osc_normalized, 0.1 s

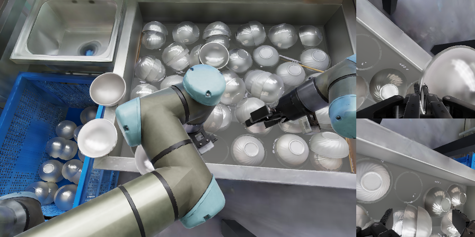R 452 -256 277, -17 49 -86, -18 84 51, 87. L 371 -2 297, -16 20 -97, -60 76 26, 6. Camera 246 -47 901, 32 7 -94, 7 -100 -5

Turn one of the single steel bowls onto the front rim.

[-0.042, -0.056, -0.102, -0.188, -0.065, -0.013, -1.00, -0.027, 0.005, -0.074, 0.003, 0.003, 0.002, 1.00]
